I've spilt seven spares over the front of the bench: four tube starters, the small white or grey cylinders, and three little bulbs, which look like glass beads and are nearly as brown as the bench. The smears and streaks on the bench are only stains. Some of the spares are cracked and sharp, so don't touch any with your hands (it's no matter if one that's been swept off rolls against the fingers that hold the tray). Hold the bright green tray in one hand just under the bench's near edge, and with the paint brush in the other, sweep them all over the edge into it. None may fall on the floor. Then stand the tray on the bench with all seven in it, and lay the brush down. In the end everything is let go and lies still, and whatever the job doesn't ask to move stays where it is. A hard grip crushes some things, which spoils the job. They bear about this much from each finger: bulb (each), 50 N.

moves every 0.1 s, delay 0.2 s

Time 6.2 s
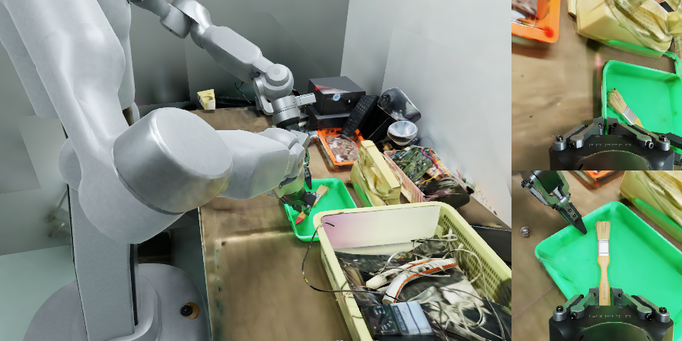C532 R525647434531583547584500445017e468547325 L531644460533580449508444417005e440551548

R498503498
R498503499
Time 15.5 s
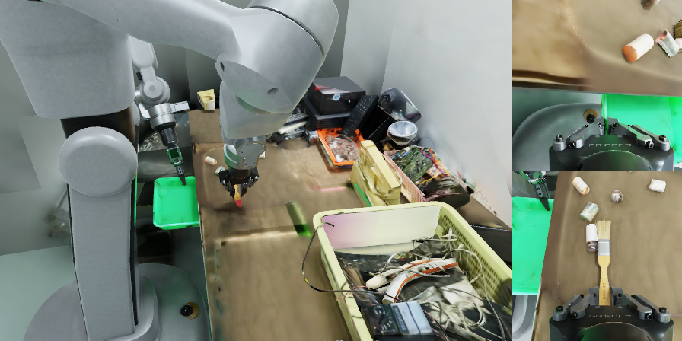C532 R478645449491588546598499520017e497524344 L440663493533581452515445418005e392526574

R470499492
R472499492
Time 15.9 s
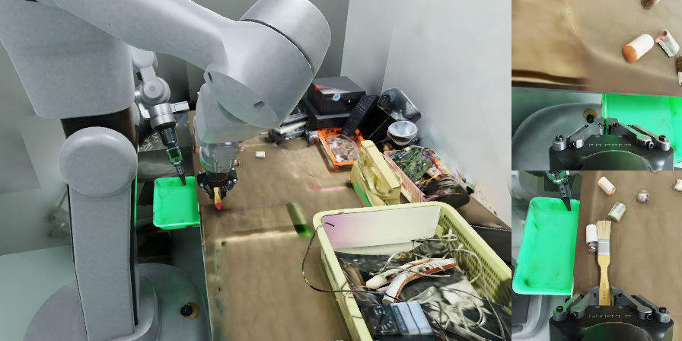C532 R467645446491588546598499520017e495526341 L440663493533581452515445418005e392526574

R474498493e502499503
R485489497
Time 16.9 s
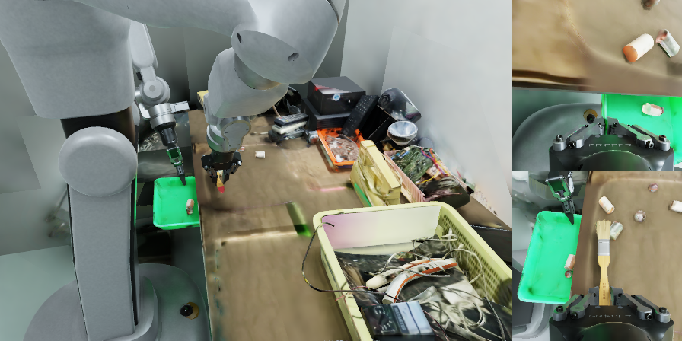C532 R476636456485588544596502528017e504516353 L440663493533581452515445418005e392526574

R562501548501492498490
R562502547500493498490
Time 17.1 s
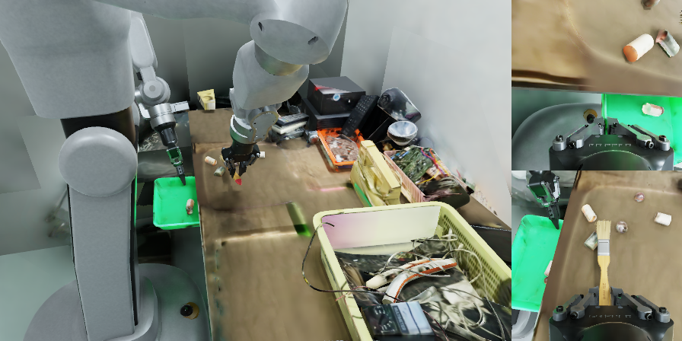C532 R486636466482588544594502535017e507514363 L440663493533581452515445418005e392526574

R562501548500493498490
R557501544500493498490e499517545
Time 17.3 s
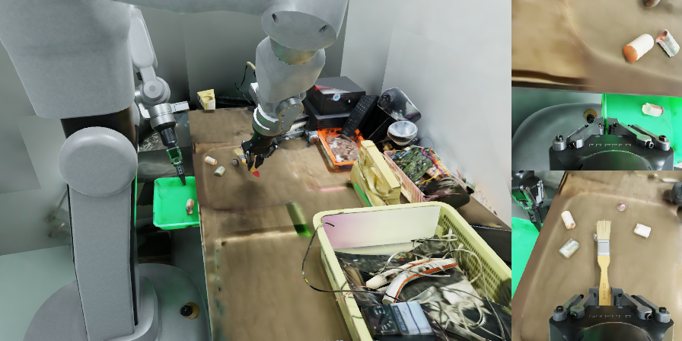C532 R497637475479588543591502541017e509514374 L440663493533581452515445418005e392526574

R553501540500494498490e495523540
R537502530501497499490
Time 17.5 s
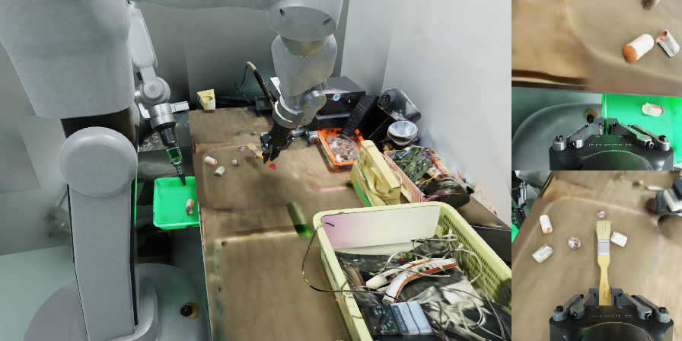C532 R509636484477588541588501547017e509516384 L440663493533581452515445418005e392526574

R527501522501499499490
R514502510
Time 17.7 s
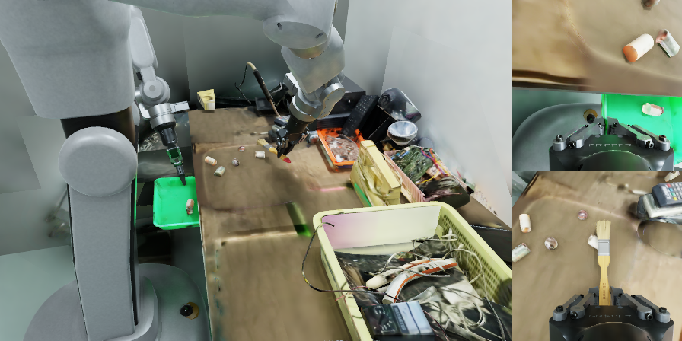C532 R516637490476588541587500550017e508520390 L440663493533581452515445418005e392526574

R506501504
hold
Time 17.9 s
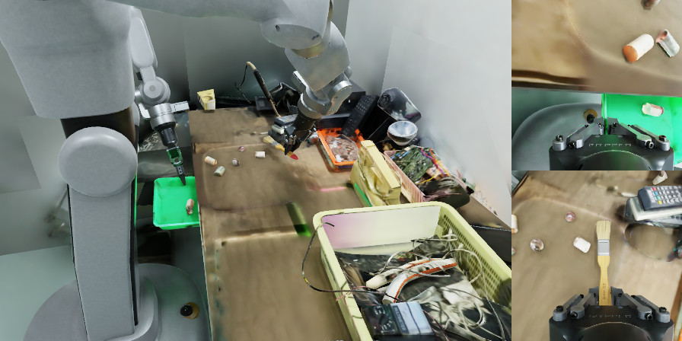C532 R520637493476588541587500550017e508521394 L440663493533581452515445418005e392526574

hold
hold
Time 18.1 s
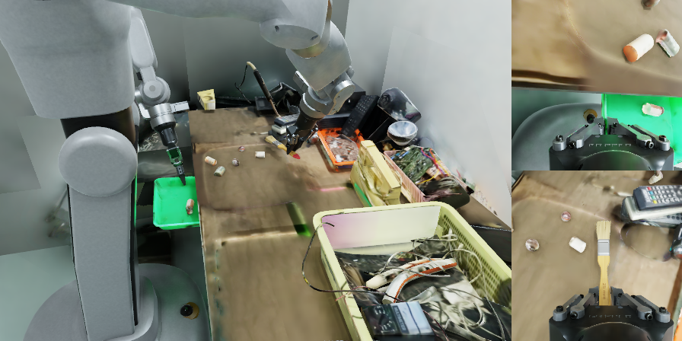C532 R520637493477588541587500550017e508521394 L440663493533581452515445418005e392526574

R500510500499499500490 L499500509
R501520500499498499490 L497500517
R497521498 L495502523
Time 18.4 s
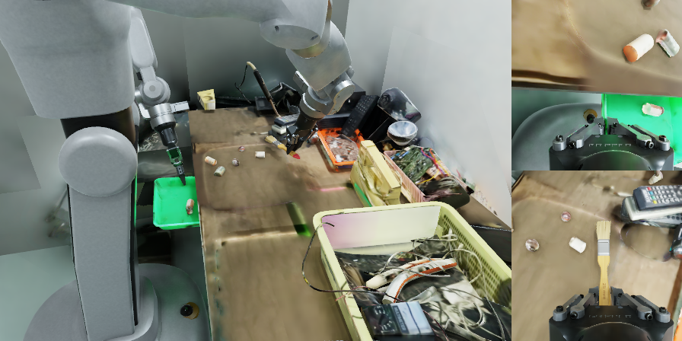C532 R520638493476588540586500550017e507522395 L440663493533581451515444418005e392526574

R495517495499499500490e495518498 L495502521
R484509488499500500490e499513480 L497502512
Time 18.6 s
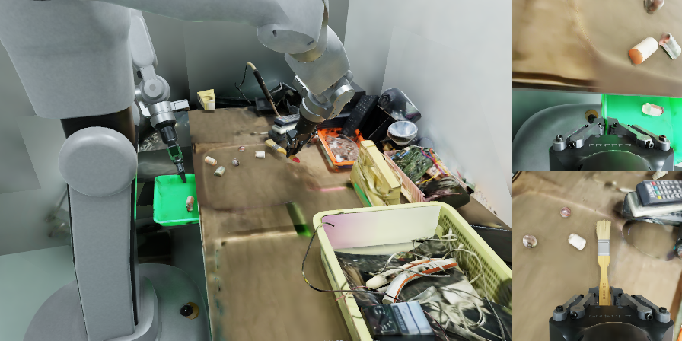C532 R519642493476589540586500552017e506524397 L439663498533581452515445418005e391524575

R473503482500503501490 L498502505
R463499477500503501490
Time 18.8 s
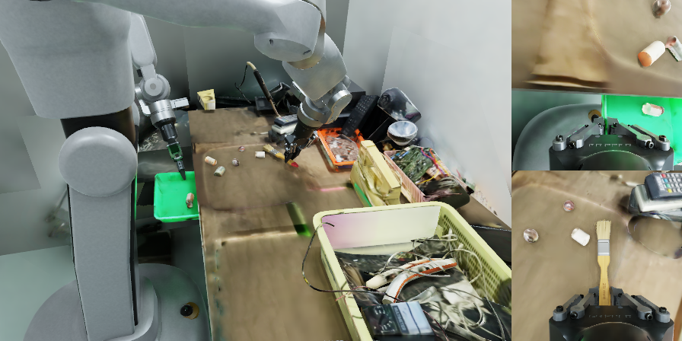C532 R518645491477589539586500552017e506527393 L439663501533581452515445418005e391523575

R458499476500502501490
R458498476500502500490e496509459
